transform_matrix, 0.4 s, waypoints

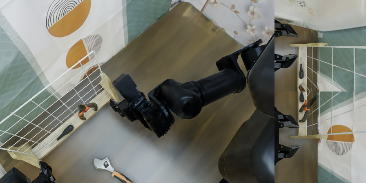R 377 52 141, 70 -11 -71, -16 -99 -1, 52. L 428 400 139, 70 -12 -70, -16 -99 0, 53. Camera 178 213 944, 20 -25 -95, -78 -62 0
right matrix: 0.697 -0.164 0.699 0.377 -0.122 -0.986 -0.109 0.052 0.707 -0.009 -0.707 0.141; gripper: 0.052
left matrix: 0.695 -0.164 0.700 0.428 -0.115 -0.986 -0.117 0.400 0.710 0.001 -0.704 0.139; gripper: 0.053

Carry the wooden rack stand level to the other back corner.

right matrix: 0.700 -0.170 0.694 0.376 -0.121 -0.985 -0.119 0.051 0.704 -0.001 -0.710 0.139; gripper: 0.053
left matrix: 0.698 -0.165 0.697 0.429 -0.116 -0.986 -0.117 0.401 0.707 0.001 -0.708 0.140
